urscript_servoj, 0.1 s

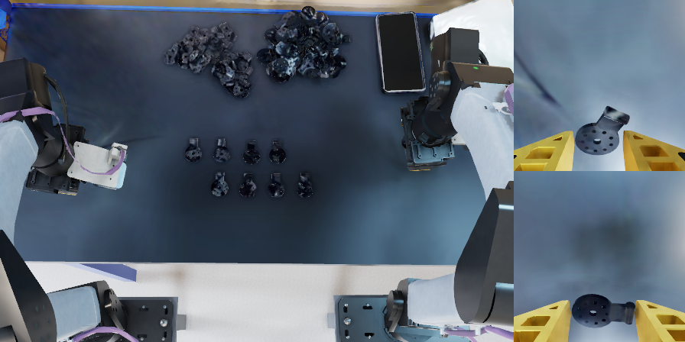R joints -6 91 57 -53 0 81, 275 -260 58, 6 0 -100, -100 -6 -6, 40. L joints 14 83 50 -54 -1 112, 235 288 60, 5 2 -100, -99 15 -5, 28. Camera 1 -4 854, 28 0 -96, -1 -100 0
servoj([-0.1082, 1.5910, 1.0011, -0.9207, 0.0007, 1.4063]) # right
rq_move(146) # right
servoj([0.2359, 1.4567, 0.8809, -0.9393, -0.0104, 1.9540]) # left
rq_move(177) # left

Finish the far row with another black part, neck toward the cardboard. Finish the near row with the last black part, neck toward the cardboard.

servoj([-0.1071, 1.5944, 1.0045, -0.9193, 0.0016, 1.0265]) # right
rq_move(179) # right
servoj([0.2411, 1.4568, 0.8808, -0.9343, -0.0013, 1.6015]) # left
rq_move(213) # left
